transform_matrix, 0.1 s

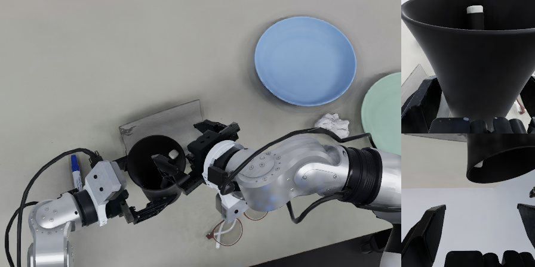R 328 44 252, 62 45 -64, -48 86 14, 72. L 321 80 143, 26 -94 -23, -96 -27 4, 69. Camera 70 70 939, 36 -8 -93, -21 -98 0
right matrix: -0.617 -0.483 0.621 0.328 -0.222 0.864 0.452 0.044 -0.755 0.141 -0.641 0.252; gripper: 0.072
left matrix: 0.102 -0.961 0.258 0.321 -0.210 -0.274 -0.938 0.080 0.972 0.042 -0.230 0.143; gripper: 0.069

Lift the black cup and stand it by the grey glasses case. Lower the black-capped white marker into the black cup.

right matrix: -0.624 -0.504 0.597 0.307 -0.240 0.851 0.467 0.013 -0.743 0.148 -0.652 0.257; gripper: 0.083
left matrix: 0.084 -0.951 0.298 0.313 -0.205 -0.309 -0.929 0.075 0.975 0.017 -0.221 0.116; gripper: 0.028
